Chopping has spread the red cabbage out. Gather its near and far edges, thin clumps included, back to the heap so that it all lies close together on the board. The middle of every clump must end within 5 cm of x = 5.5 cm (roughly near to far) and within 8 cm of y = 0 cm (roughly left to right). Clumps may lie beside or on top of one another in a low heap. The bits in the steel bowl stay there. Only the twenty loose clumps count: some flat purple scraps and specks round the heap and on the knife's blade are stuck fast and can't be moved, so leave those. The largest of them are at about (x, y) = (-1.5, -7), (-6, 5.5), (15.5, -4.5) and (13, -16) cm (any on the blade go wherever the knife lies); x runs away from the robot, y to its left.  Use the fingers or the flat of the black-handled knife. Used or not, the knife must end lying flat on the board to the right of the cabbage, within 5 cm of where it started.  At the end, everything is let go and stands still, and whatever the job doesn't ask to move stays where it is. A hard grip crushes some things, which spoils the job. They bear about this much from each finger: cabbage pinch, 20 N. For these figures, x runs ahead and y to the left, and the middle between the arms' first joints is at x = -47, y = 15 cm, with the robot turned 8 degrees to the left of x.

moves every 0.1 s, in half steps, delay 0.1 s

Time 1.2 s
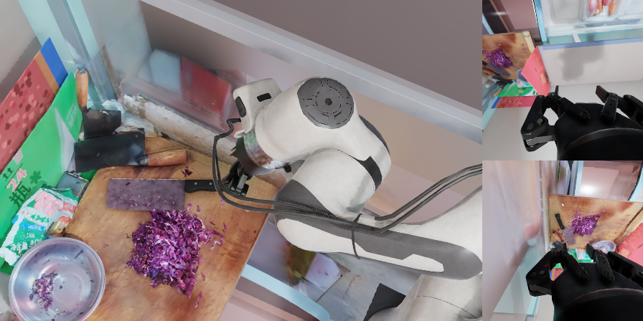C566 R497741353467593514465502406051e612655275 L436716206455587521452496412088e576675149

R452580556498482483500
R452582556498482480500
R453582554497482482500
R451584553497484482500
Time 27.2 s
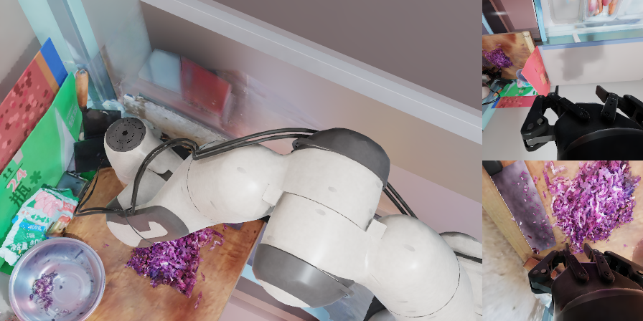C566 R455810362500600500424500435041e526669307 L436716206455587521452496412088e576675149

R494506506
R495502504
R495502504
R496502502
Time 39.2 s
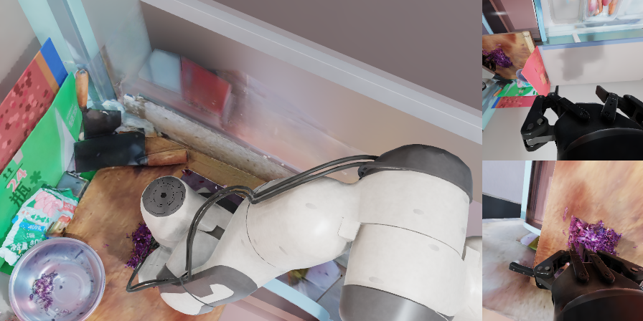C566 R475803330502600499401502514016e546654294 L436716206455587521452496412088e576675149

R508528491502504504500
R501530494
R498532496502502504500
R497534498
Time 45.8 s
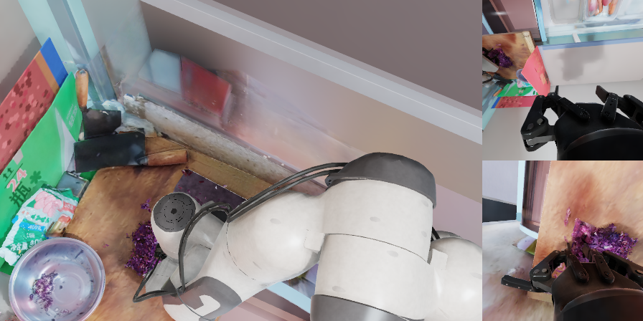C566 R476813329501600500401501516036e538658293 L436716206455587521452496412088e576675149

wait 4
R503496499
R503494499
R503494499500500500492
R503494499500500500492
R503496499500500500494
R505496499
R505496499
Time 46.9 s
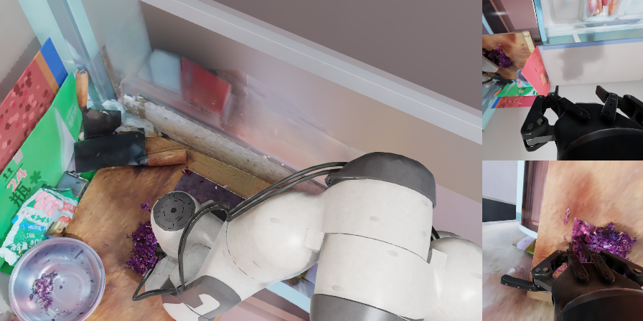C566 R476813329500600500401500516028e538658293 L436716206455587521452496412088e576675149

R505496499
R504496498
R504496498
R505496496
R503496495
R503496495
R503496495
R503496495
R502496497
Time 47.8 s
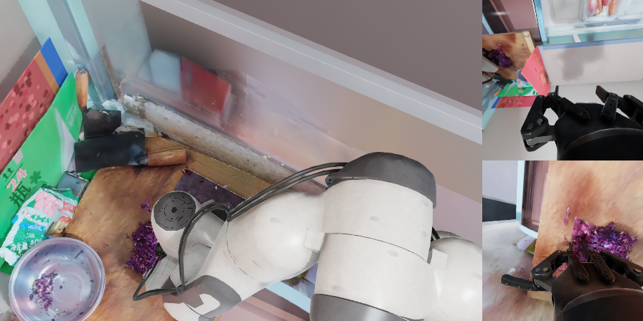C566 R476813329501600500401500516028e538658293 L436716206455587521452496412088e576675149

R502496497
hold
hold
R497498501500502500505
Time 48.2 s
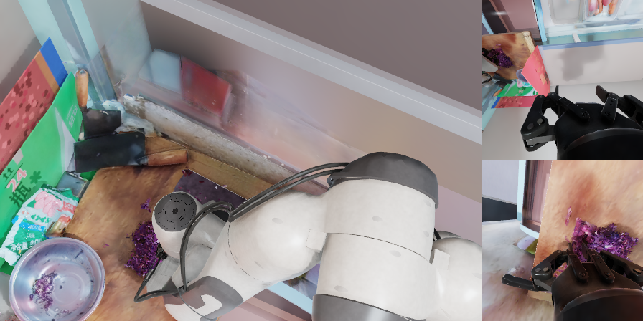C566 R477813329501600500401500516028e539657293 L436716206455587521452496412088e576675149

R497498501500502500505
R500500500500502500496
R500500500500502500494
hold
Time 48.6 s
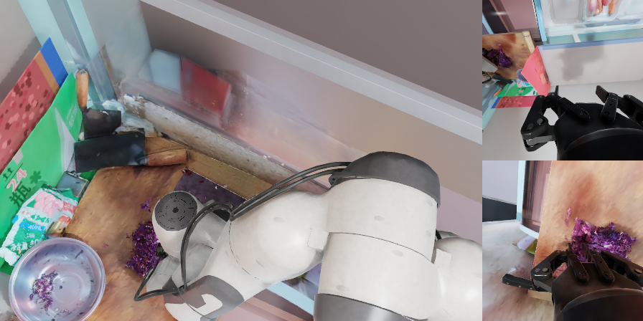C566 R477812329500600500401500516028e539657293 L436716206455587521452496412088e576675149

hold
hold
hold
R500502500500500500506
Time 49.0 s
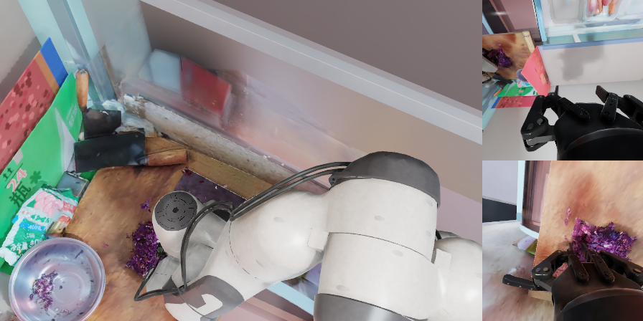C566 R477812329500600500401500517027e539657293 L436716206455587521452496412088e576675149

R500502500500498500506
R500504500500498500505
R500504500
R498504499
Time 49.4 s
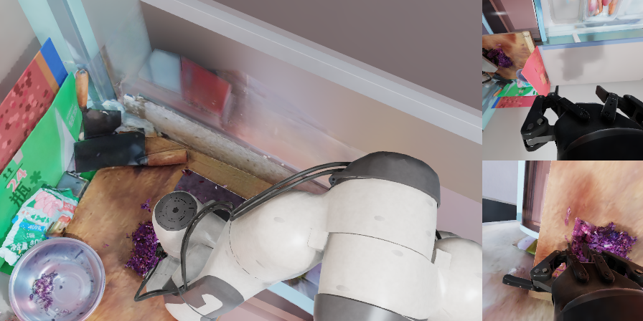C566 R477812329500600500401500517033e539657293 L436716206455587521452496412088e576675149

R498504499
R498504499
R498504499
R498504499
R498504499
R499504502
R501504503
R500504504
R500504504
R500502504
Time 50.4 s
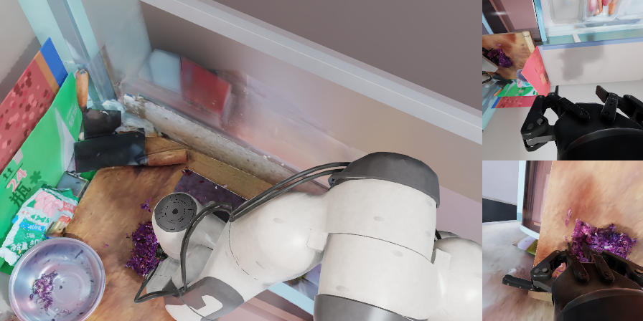C566 R477812328501600500401500516033e539657293 L436716206455587521452496412088e576675149

R498502503
R496500502
R496500502
R496500502
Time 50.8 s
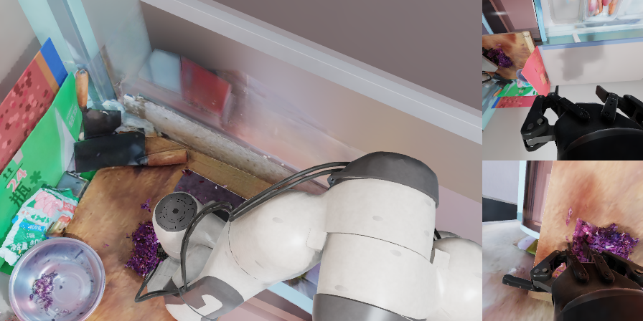C566 R477813328501600500401501516033e539657293 L436716206455587521452496412088e576675149

R495500501
R495500501
R495500501
hold
R497500501500502500493
R497502501500502500493
R497502501500502500495
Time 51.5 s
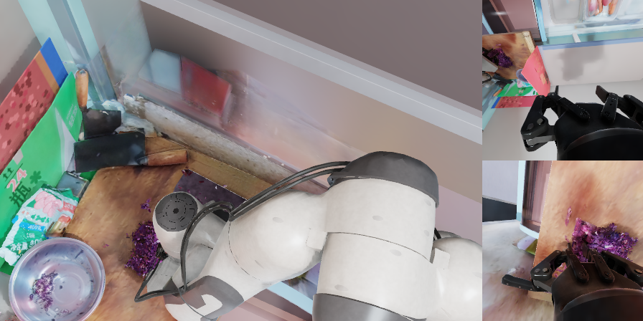C566 R477813328500600500401500516029e539657293 L436716206455587521452496412088e576675149

hold
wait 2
R500490500
R503478499
R503460499500492500500
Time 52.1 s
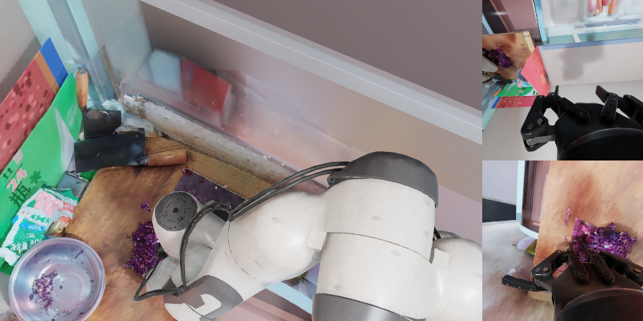C566 R476813329500600500401500516027e539657293 L436716206455587521452496412088e576675149

R508442498500482500500
R499436497498472499500
R491436495497466498500
R477450496498458496500
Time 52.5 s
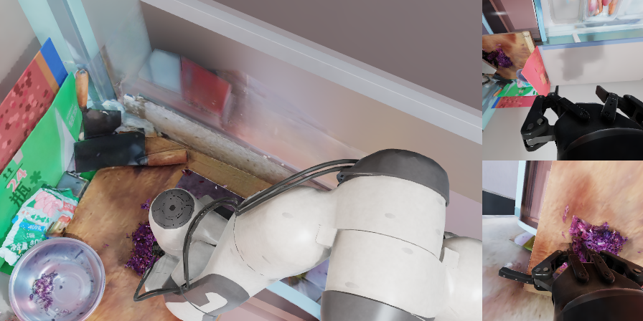C566 R474808330499600502400499508027e541656294 L436716206455587521452496412088e576675149

R465466501498454496500
R458480506499450495500
R454490508499450495500
R453496510500450493500
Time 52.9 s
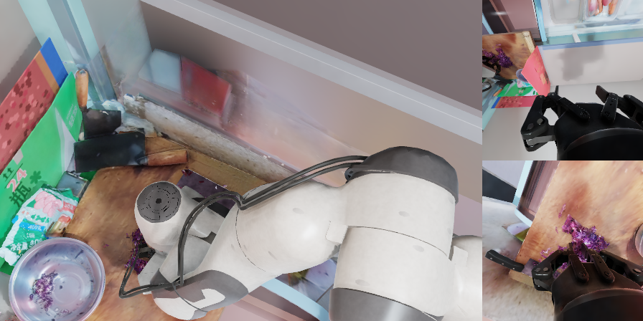C566 R467803330497600501401497486027e542655294 L436716206455587521452496412088e576675149

R455500511500454493500
R465502510500464493500
R472502509500468493500
R479500509500474493500
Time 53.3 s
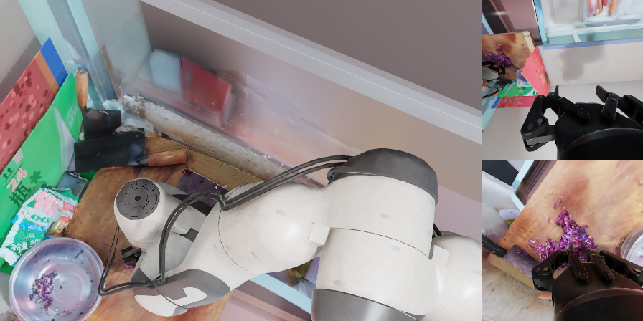C566 R460803331497600501406498465027e538658294 L436716206455587521452496412088e576675149

R483498506499476495500
R485496505499480495500
R493496505499484495500
R497502505499488495500
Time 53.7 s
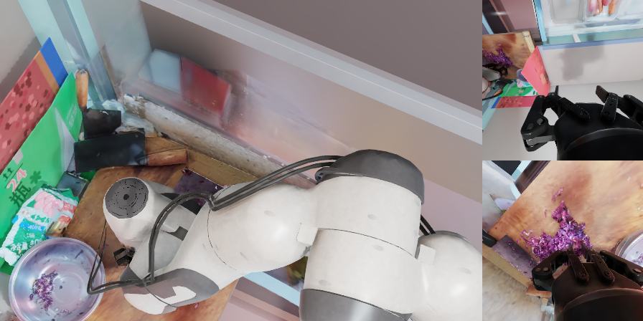C566 R456804332498600501410498455027e535660295 L436716206455587521452496412088e576675149

R500506504499490495500
R501510503499492495500
R503506502499494495500
R504502500499496495500
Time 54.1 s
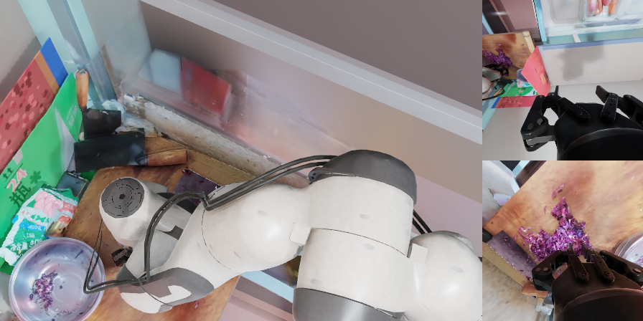C566 R455805332498600501412499452027e534661295 L436716206455587521452496412088e576675149

R504496500
R504494500
R507492500
R507492500
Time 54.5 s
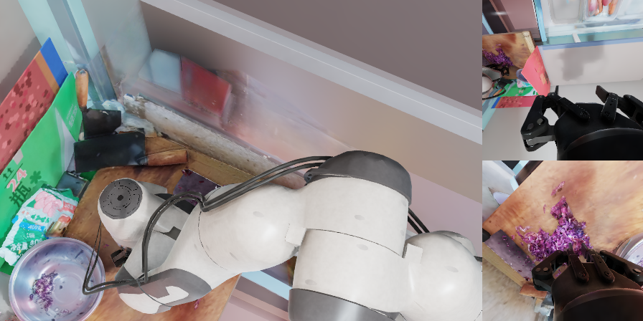C566 R454806332499600501413499451027e533661295 L436716206455587521452496412088e576675149

R507492500
R506492501
R504494500
R504494500
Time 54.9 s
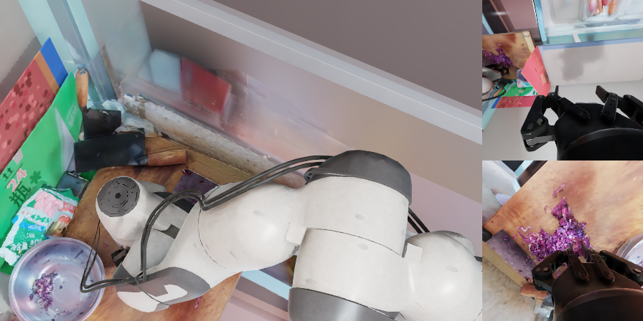C566 R455806332500600500413500451027e533661296 L436716206455587521452496412088e576675149

R504494500
R503494499
R503496499
R503496499
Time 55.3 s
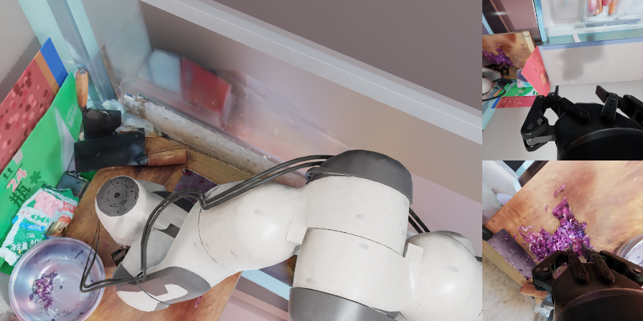C566 R455806332501600500413501450027e533661296 L436716206455587521452496412088e576675149

R503498499
R504500500
R504502500
R505502499
R504502498
R504502498
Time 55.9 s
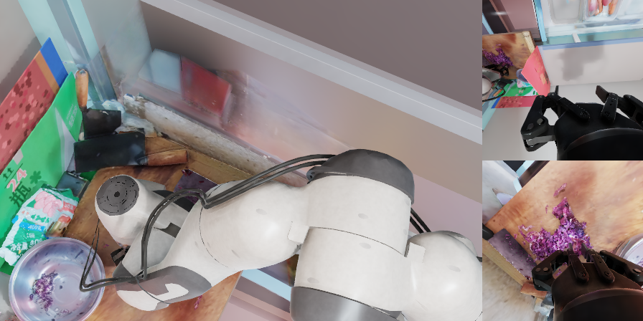C566 R455805332501600500413500450027e533661296 L436716206455587521452496412088e576675149

hold
hold
hold
hold
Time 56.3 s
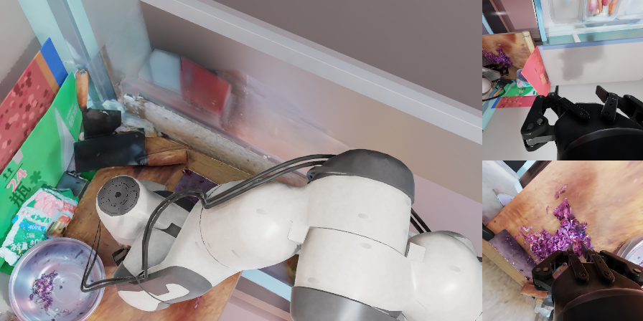C566 R456805332501600500413501450027e533661296 L436716206455587521452496412088e576675149

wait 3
R497500501502500501514
R497500501502500501514
R499488497502500501511
R502478497
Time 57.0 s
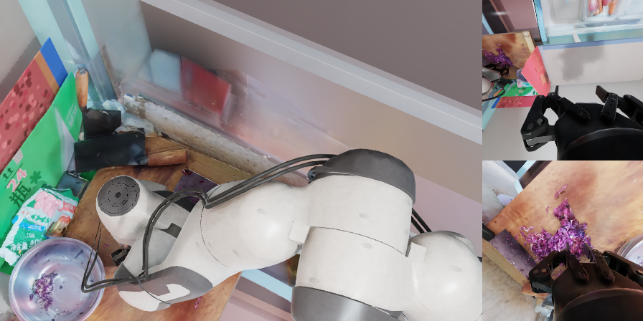C566 R456805332501600500413501450040e534661296 L436716206455587521452496412088e576675149

R516478488499494502515
R531480478500486500515
R555486465500476500512
R571492453500466500500
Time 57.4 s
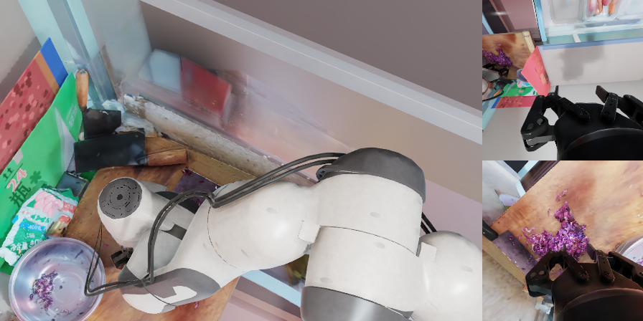C566 R457803330501600501414501448054e537659295 L436716206455587521452496412088e576675149

R580494445499460502500
R582494441498456503500
R559494458498466503500
R549500466498470503500
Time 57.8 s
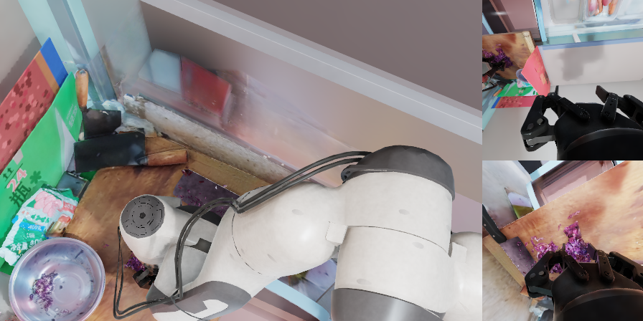C566 R468803323502600501424502435056e543655294 L436716206455587521452496412088e576675149

R539510472498472503500
R527526481499478502500
R518536489499484502500
R506540497501490503500
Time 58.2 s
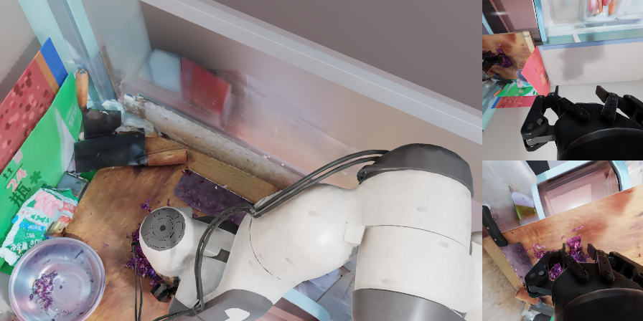C566 R474804318501600500432501427056e547653294 L436716206455587521452496412088e576675149

R498540503501492503500
R494540506
R492534507
R491528508
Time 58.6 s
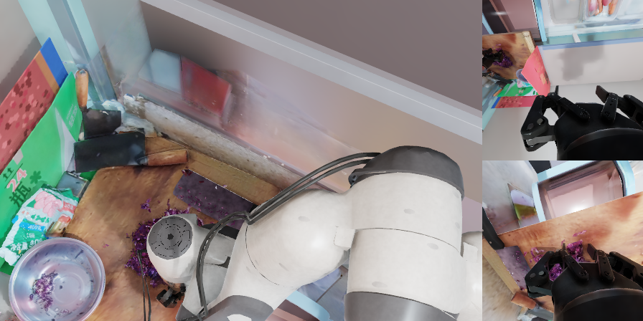C566 R476808317501600501434501425056e545654293 L436716206455587521452496412088e576675149

R491522508
R490518510
R488516509
R488516509
